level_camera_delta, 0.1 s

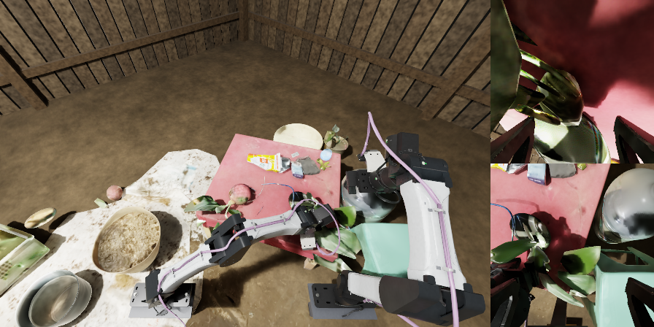R 369 562 369, 1 90 44, 100 -1 1, 90. L 241 830 358, 22 87 44, -96 26 -3, 63. Camera 1220, -1 77 63, 100 1 0

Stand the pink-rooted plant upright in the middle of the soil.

L508495503502501496501
